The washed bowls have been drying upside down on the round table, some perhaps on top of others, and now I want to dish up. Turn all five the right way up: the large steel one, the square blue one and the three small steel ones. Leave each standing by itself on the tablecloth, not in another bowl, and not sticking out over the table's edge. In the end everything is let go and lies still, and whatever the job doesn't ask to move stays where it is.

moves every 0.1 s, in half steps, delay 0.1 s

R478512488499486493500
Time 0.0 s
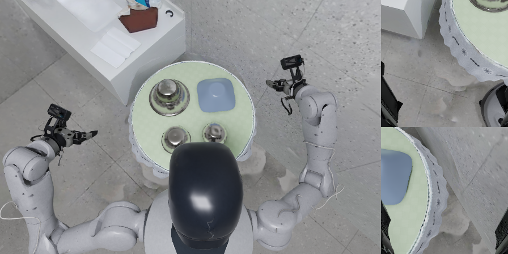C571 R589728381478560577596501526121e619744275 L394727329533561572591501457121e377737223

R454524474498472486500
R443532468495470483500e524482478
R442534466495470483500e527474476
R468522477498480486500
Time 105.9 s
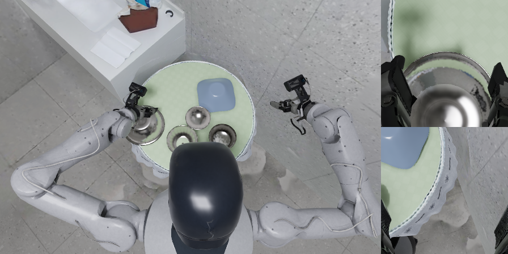C571 R591733362465562570589501545120e635718245 L447765365533572561591494459087e381689269

L479480492483494475500
L479482498488494481500
L480482496491494481500
L478484493490494477500
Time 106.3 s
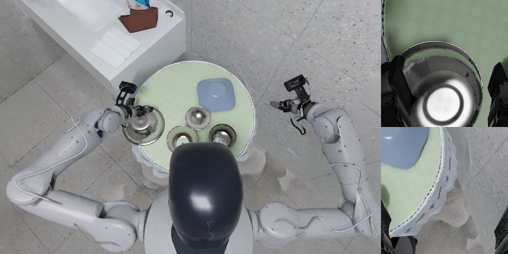C571 R591733362465562570589501545120e635718245 L443763362541573554590476464087e378692264

L478484493491496478500
L475484493490496480500
L476484492491496478500
L473484492491494478500
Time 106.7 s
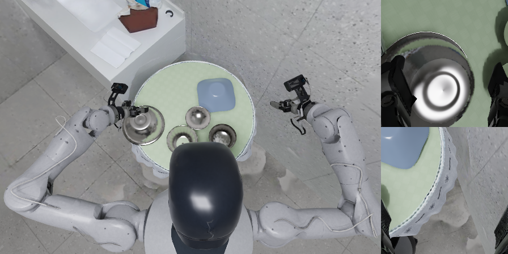C571 R591733362465562570589501545120e635718245 L439761359552570548585457470087e375696259

L483490496495496486500
L482492498498498486500
L481494491494498481500
L471496489491496478500
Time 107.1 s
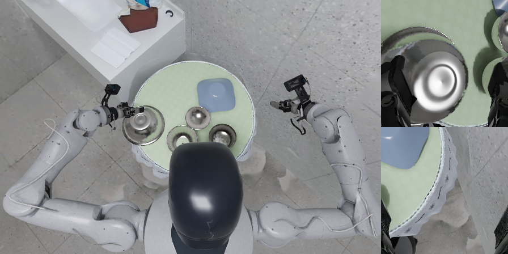C571 R591733362465562570589501545120e635718245 L436760357560566545579445474087e374699256

L480498493495496486500
L478502493496496487500
L479502489495498480500
L471506489494496478500
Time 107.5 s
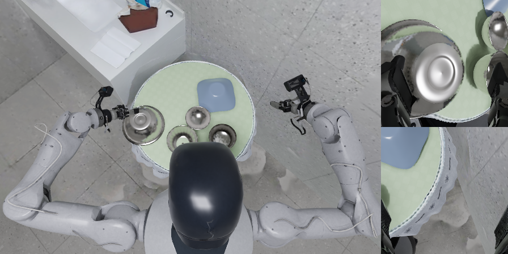C571 R591733362465562570589501545120e635718245 L432759354568559543572434477087e373702253

L478506491495496486500
L479508492496496484500
L479510489497498481500
L472518487495496483500
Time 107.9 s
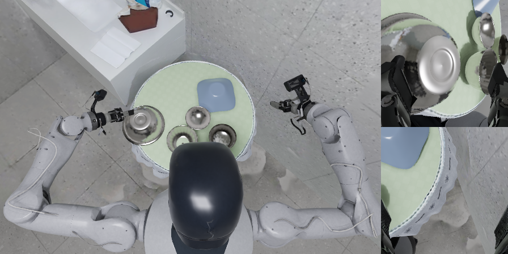C571 R591733362465562570589501545120e635718245 L428760352575551542563425481087e372704250

L476514489497498481500
L476514489497498481500
L475520490498496483500e499514499
L476520489498496483500e499514499
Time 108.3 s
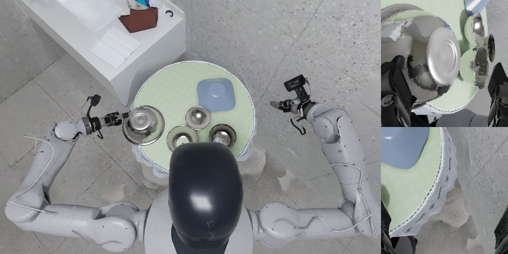C571 R591733362465562570589501545120e635718245 L424763349580542542552416483087e372706250

L475518488498496483500
L483510494499498490500
L485514495499498490504
L485514492501498483500
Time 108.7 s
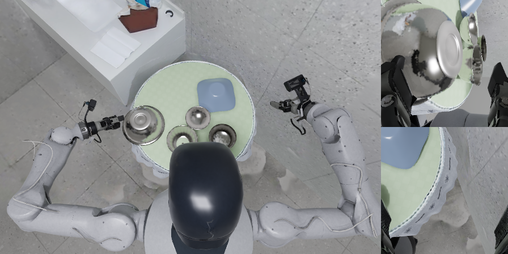C571 R591733362465562570589501545120e635718245 L421765347584533544543411484087e372708250

L479524489498498483500
L478524488499498484500
L486516494499498490500
L486518494499496490500
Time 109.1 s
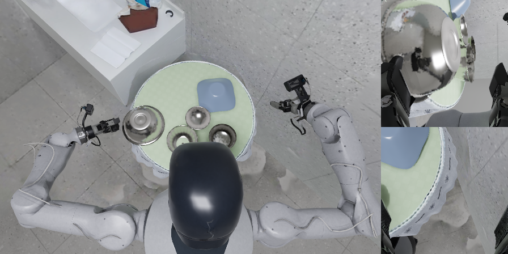C571 R591733362465562570589501545120e635718245 L417768345587522545532407485090e372709254

L486516494502496485500
L482526489501498483500
L482528489499498484500
L489520494500498492500e503524506
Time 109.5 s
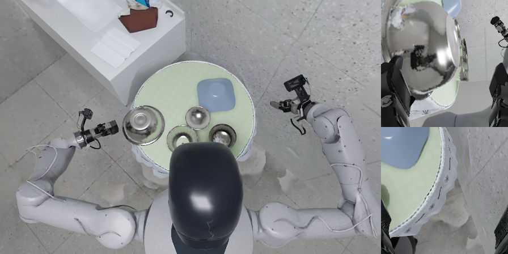C571 R591733362465562570589501545120e635718245 L414771343588511547521404484090e373711257

L493516495500498492500e501526501
L489512497503496486500
L489520494503496489500
L492520497503496489500
